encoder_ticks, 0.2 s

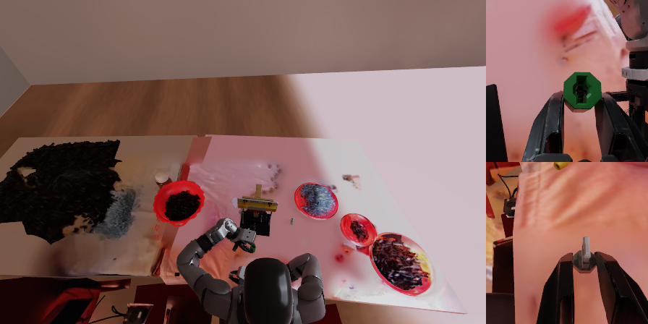R joints -61 -18 119 0 59 -19 -32, 142 113 8, 24 86 -45, 96 -27 -2, 17. L joints -56 54 -47 -7 -27 20 -74, 225 32 115, -27 -65 -71, -93 37 1, 21. Camera -116 58 1077, 65 3 -76, 6 -100 1
1354,1841,3405,2048,2723,1832,1682,17,1408,2667,1508,1970,1743,2280,1208,21

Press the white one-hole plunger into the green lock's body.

1327,1819,3401,1990,2723,1854,1651,6,1408,2667,1508,1970,1743,2280,1208,10
